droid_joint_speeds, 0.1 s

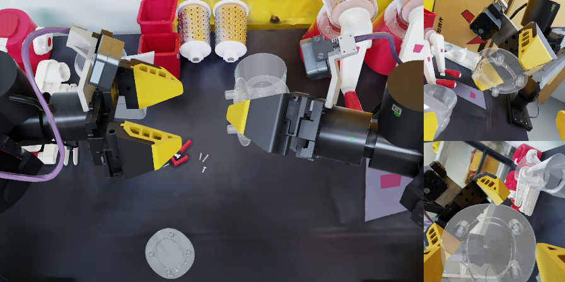R joints 38 57 34 8 -31 54, 207 -34 256, 33 92 -22, 39 -34 -86, 70. L joints -25 70 26 45 62 -27, 209 52 253, 5 -100 1, -89 -4 45, 92. Camera -14 4 726, 37 0 -93, 1 -100 0

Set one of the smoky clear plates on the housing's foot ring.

[0.06, 0.28, 0.58, -0.95, 0.40, -0.28, 0.37, 0.09, -0.11, -0.21, 0.24, -0.08, -0.81, 0.00]
